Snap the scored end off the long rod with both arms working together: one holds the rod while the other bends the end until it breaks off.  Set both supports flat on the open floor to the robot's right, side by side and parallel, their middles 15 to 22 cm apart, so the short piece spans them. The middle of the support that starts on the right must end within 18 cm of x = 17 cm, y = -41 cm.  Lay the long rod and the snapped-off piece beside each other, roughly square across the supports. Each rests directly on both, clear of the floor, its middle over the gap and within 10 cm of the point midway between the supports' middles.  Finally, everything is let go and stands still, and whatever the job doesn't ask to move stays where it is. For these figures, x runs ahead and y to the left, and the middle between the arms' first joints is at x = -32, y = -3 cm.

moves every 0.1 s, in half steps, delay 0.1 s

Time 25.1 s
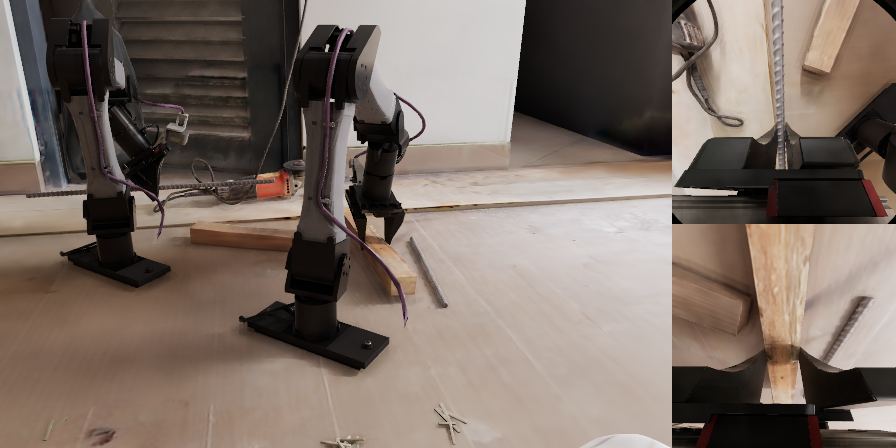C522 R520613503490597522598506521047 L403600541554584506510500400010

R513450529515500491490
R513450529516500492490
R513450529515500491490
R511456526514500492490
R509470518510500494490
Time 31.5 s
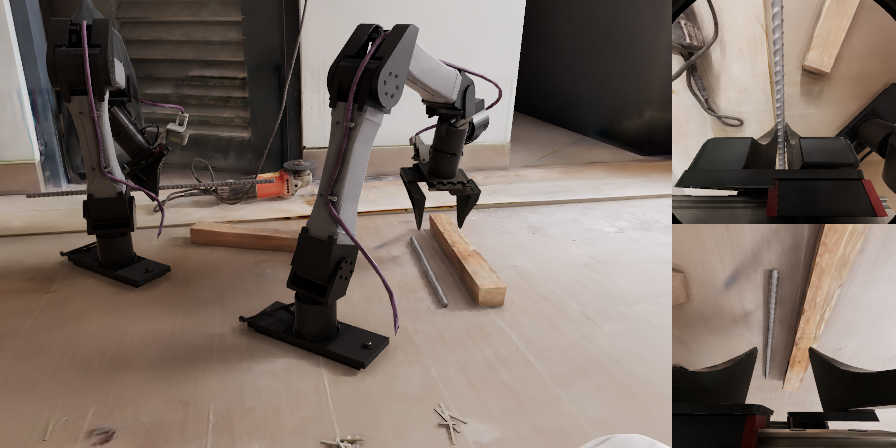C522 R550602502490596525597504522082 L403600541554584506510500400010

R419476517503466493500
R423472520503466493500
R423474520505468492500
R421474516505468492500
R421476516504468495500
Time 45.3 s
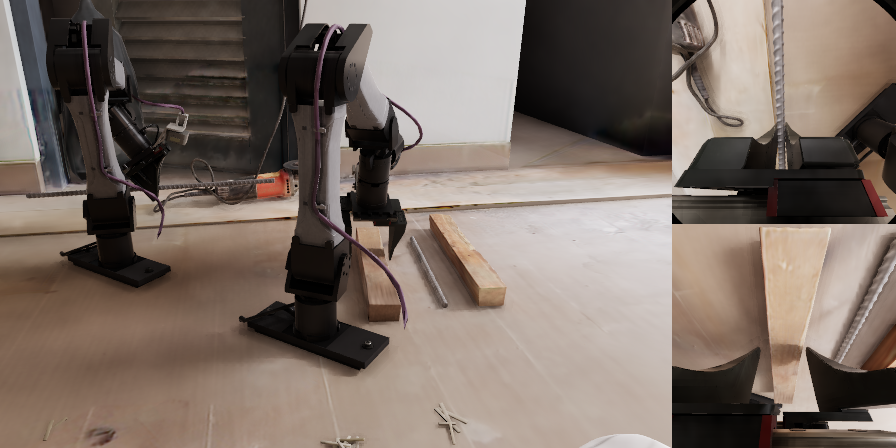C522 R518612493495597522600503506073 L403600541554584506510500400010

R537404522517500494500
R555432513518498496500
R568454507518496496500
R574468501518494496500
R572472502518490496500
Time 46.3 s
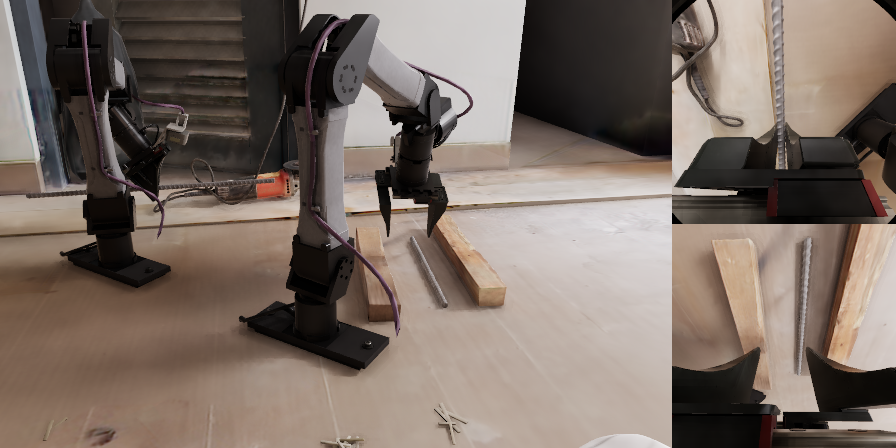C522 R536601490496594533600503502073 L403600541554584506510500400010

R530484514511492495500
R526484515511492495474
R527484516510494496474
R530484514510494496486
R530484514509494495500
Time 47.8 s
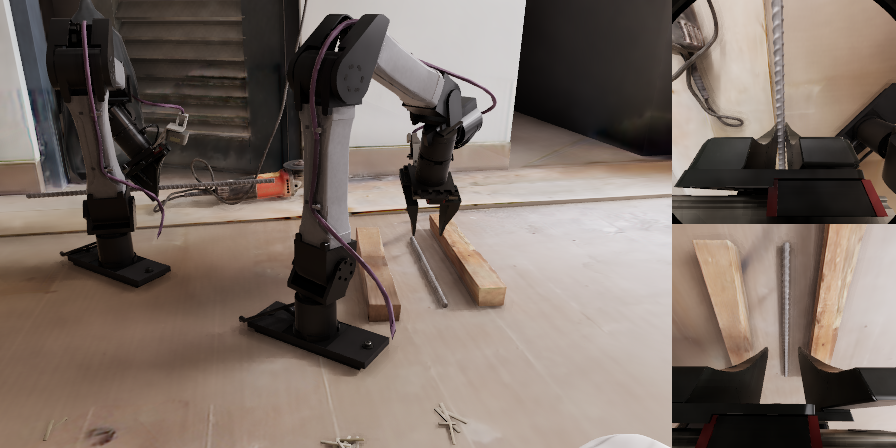C522 R544600490496593538600502505047 L403600541554584506510500400010

R502498503
hold
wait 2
R502508499487500498491
R504518495476500499491
R504530488460502496495
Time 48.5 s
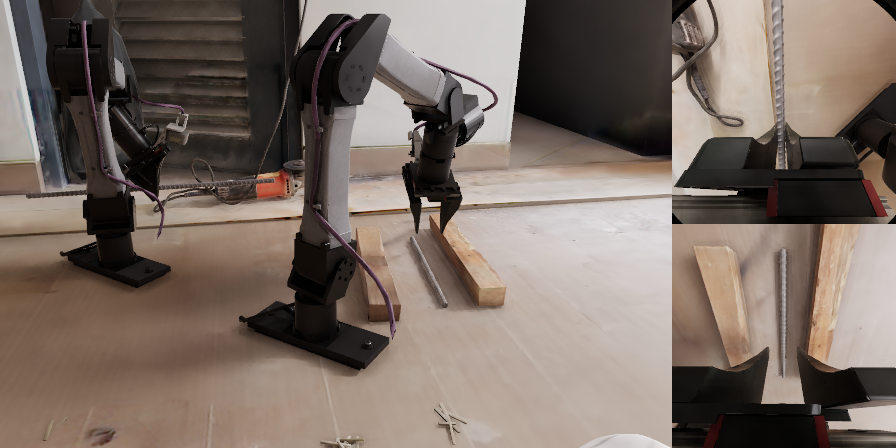C522 R545600491496593537600502506041 L403600541554584506510500400010

R501536483450502496500
R503542482446502493500
R509544480447504490500
R509554480459506490500
R507560481470506490500
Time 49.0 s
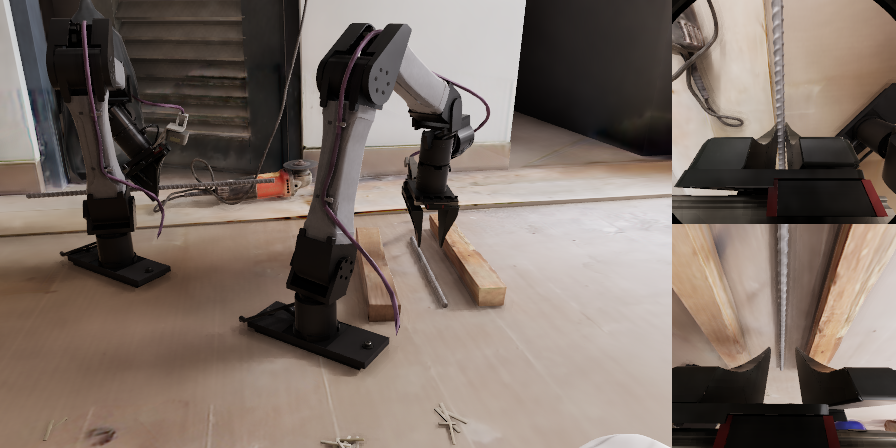C522 R546608491495599509600504508039 L403600541554584506510500400010

R503552482481506493500
R497544483487504494500
R486538478487504498500
R480536472487504501500
R479534473487502501500
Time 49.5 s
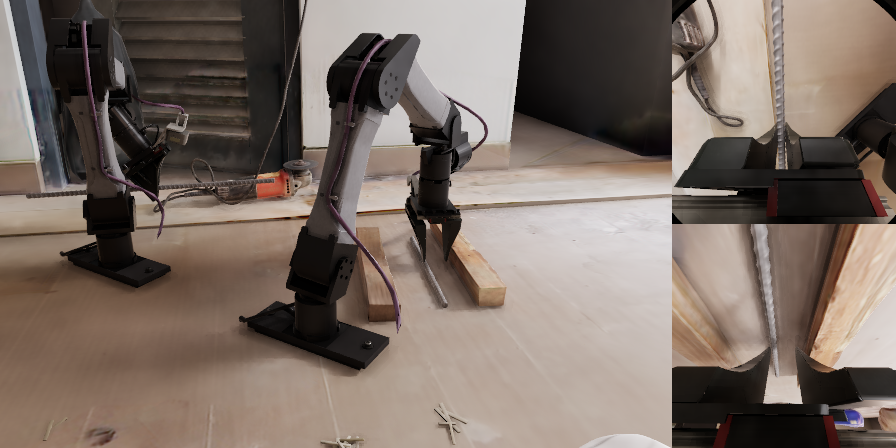C522 R548615492500600504600500506039 L403600541554584506510500400010

R479530473487502501500
R480524475488502503500
R481520474488502503500
R481518474488502503500
R483518476488502503500
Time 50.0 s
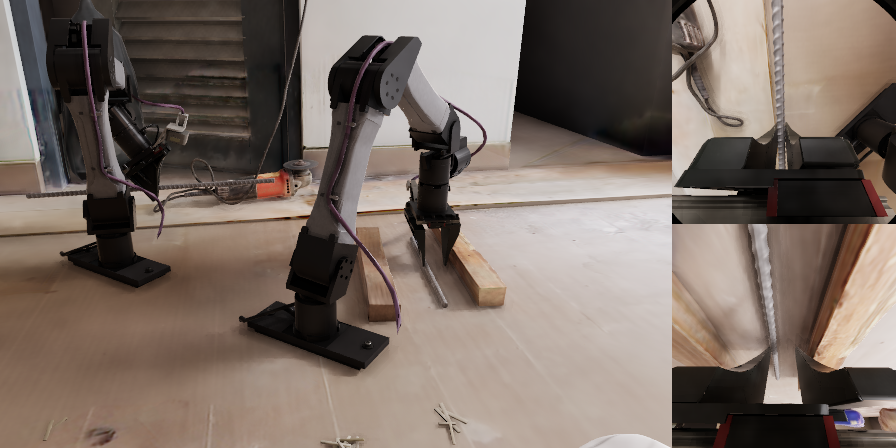C522 R548617492500600503600500506039 L403600541554584506510500400010

R481518474488502503500
R484514477489502502500
R489508486493502500461
R496502493497502499461
R498500497498502501483
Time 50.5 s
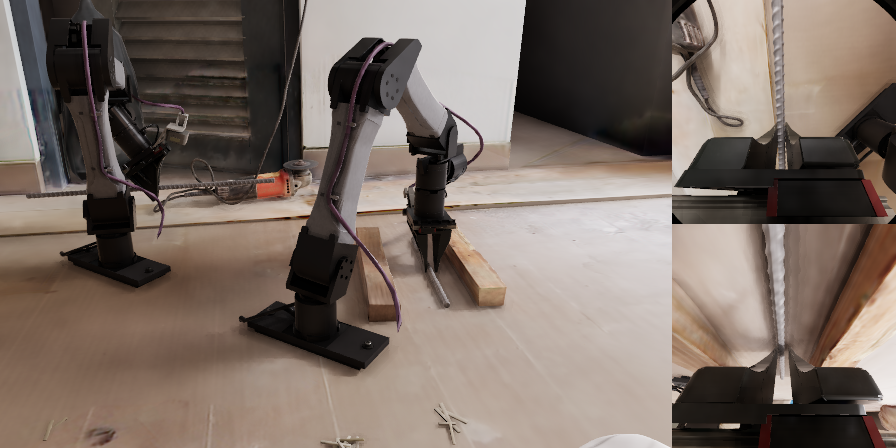C522 R546619489499600498600501506013 L403600541554584506510500400010

R496502498499500503490
R497502499500500500490
R497502499500500500490
R496482498
R496462498
R499438503
R511414514507500496490
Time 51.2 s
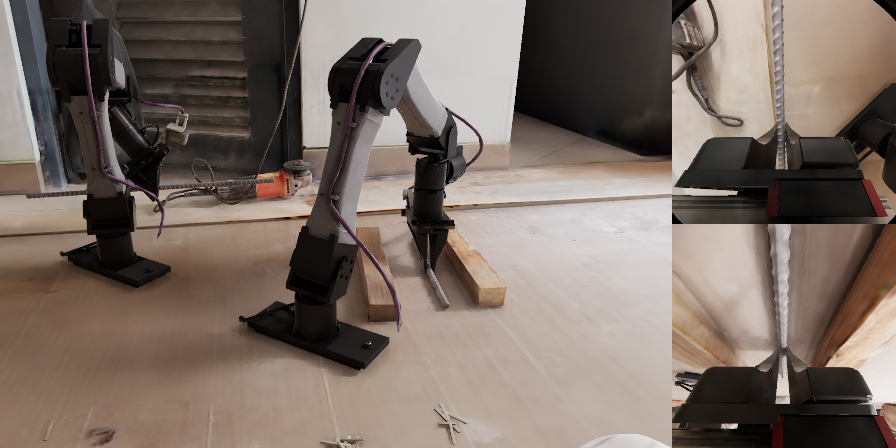C522 R544619486496600494600504505010 L403600541554584506510500400010

R522404528514498489490
R530400540519498486490
R528418537519498486490
R526438534519498486490
R521452527518498487490
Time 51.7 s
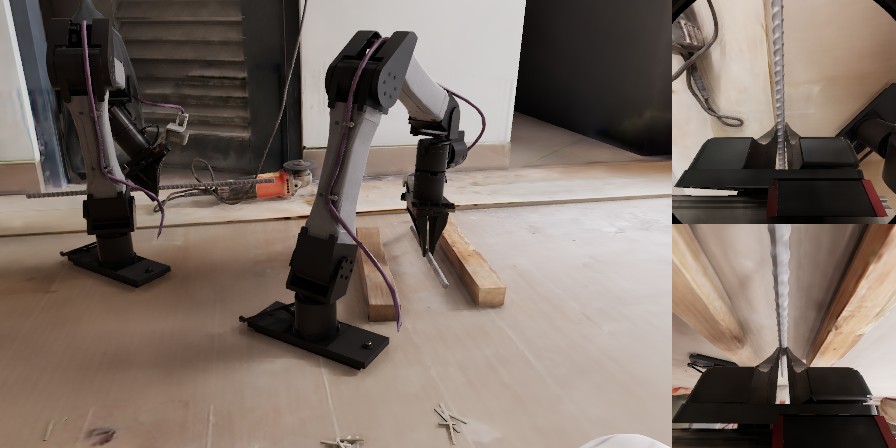C522 R544610486494599491600506504010 L403600541554584506510500400010

R520454525516498488490
R520454525516498488490
R520454525516498488490
R517460524514498489490
R512474516509498495490
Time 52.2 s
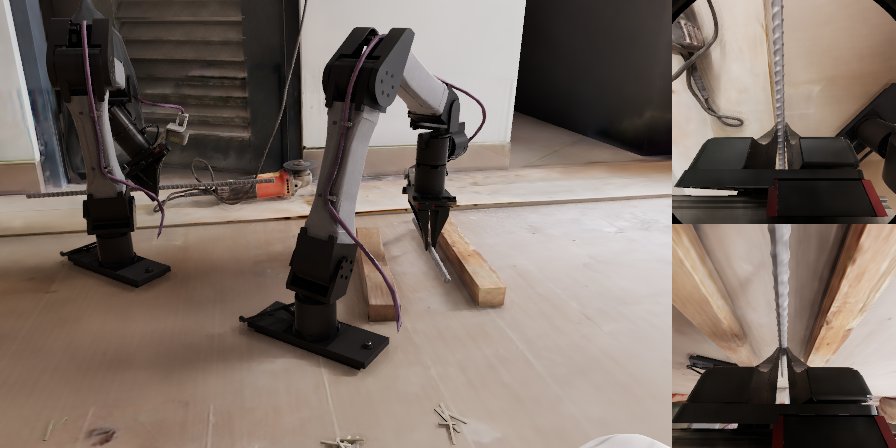C522 R545606488497600496600503504010 L403600541554584506510500400010

R506492506
hold
R499504498
hold
hold
hold
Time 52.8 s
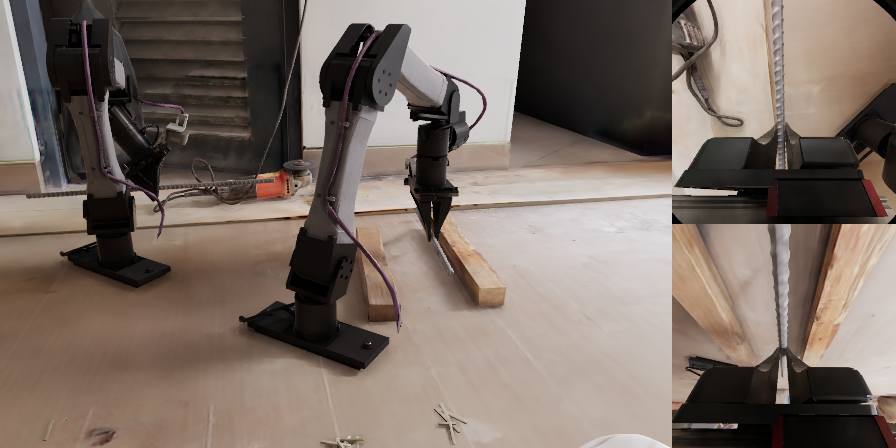C522 R546604489499600499600501505010 L403600541554584506510500400010

hold
hold
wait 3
R500504500500518500490
R500504500500536500490
R500504500500566500490
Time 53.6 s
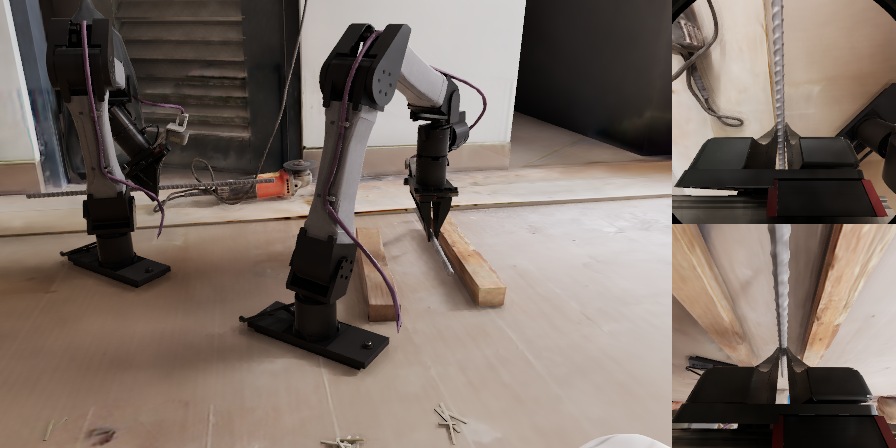C522 R546604489499600499600501503010 L403600541554584506510500400010

R501504502500592500490
R502506499498618501490
R499508498497636502490
R496508500497646502490
R495508503498650501490
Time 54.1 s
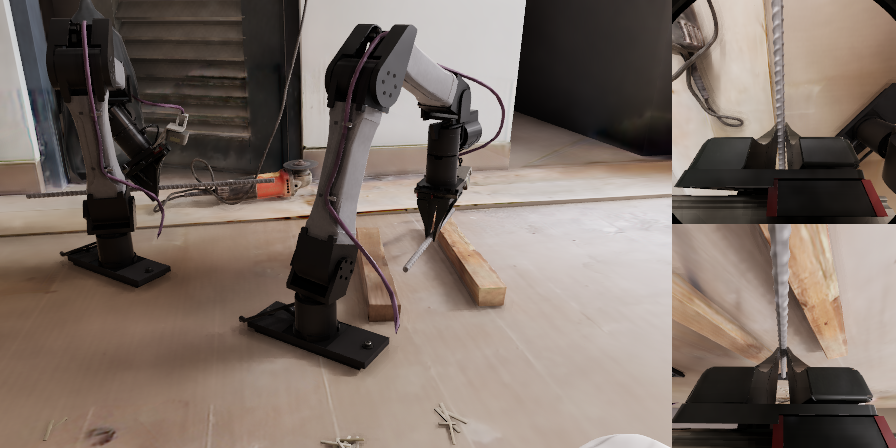C522 R547603489500600500585500447010 L403600541554584506510500400010

R496508505498640501490
R498508504498628501490
R482512504497600502490
R469516503497576502490
R465516500497554502490
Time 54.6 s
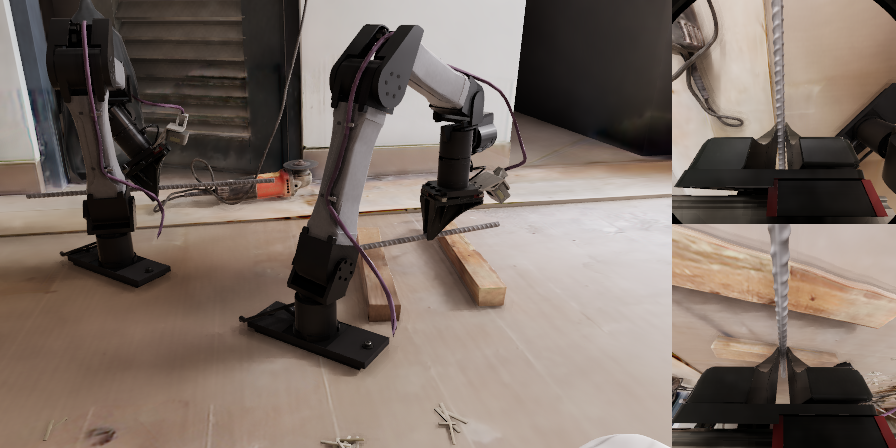C522 R546604489499600499526499403010 L403600541554584506510500400010

R472516501500536500490
R482514502502522496490
R485516498501514497490
R485516495500510500490
R487518494500508500490
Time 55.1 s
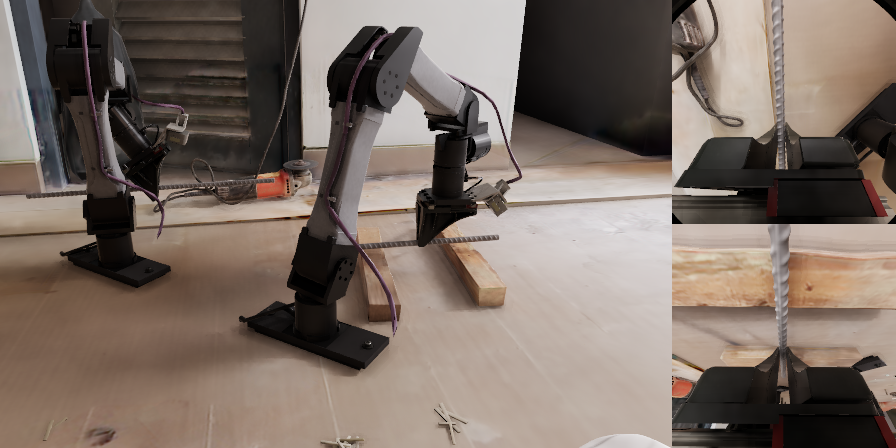C522 R544607490499600498509499400010 L403600541554584506510500400010

R487520494
R487518494
R487514494
R489510493
R488510491
